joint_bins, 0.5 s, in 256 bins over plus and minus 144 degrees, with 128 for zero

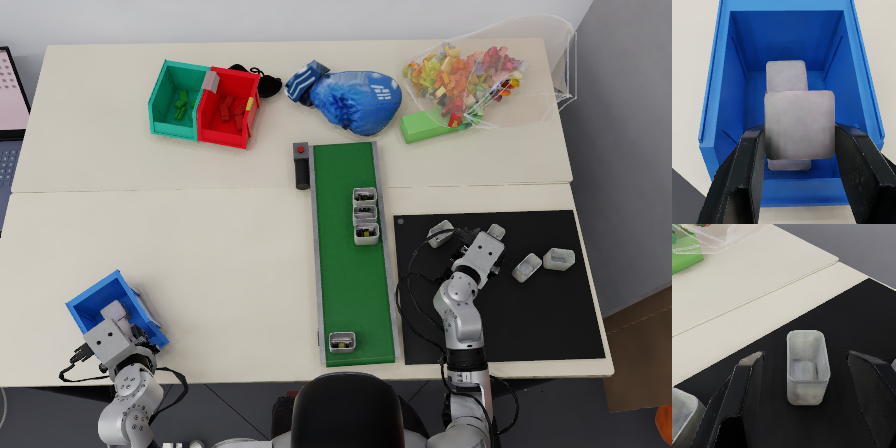R joints -28 -19 -4 2 34 33 -47, 388 -271 69, 77 -54 -33, -57 -82 -1, 48. L joints 11 41 51 -28 -84 67 43, 208 384 86, 63 47 -61, 61 -80 1, 36. Camera 30 8 1008, 39 1 -92, 0 -100 -1

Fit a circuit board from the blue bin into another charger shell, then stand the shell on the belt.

128 128 128 127 128 128 128 147 128 128 128 128 128 128 128 69
